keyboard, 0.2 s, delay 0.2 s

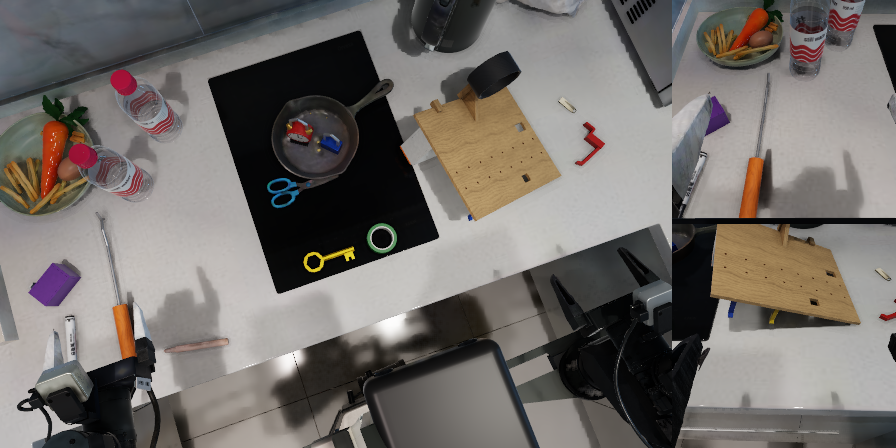R 367 720 48, -34 31 89, 94 3 35, 101. L -319 673 -30, -32 32 89, 94 -1 34, 101. Camera 906, 0 99 16, 100 0 0

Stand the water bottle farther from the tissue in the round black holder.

L> a6 f19 w22 e2
